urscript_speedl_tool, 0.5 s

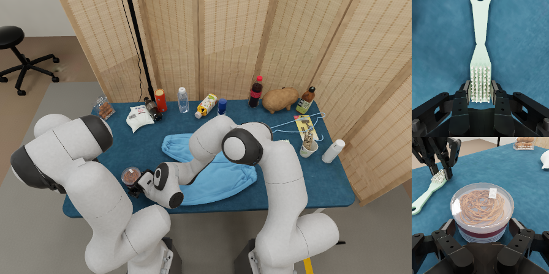R -331 1069 480, -69 54 49, 58 -2 82, 82. L -542 1080 494, 0 100 0, -76 0 -65, 29. Camera 1102, 1 82 57, 100 -1 0

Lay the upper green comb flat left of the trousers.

speedl(in_tool([0.000, -0.001, 0.000, 0.00, 0.00, 0.00]), a=5) # right
rq_move(126) # right
speedl(in_tool([0.001, 0.000, 0.000, 0.00, 0.00, 0.00]), a=5) # left
rq_move(254) # left
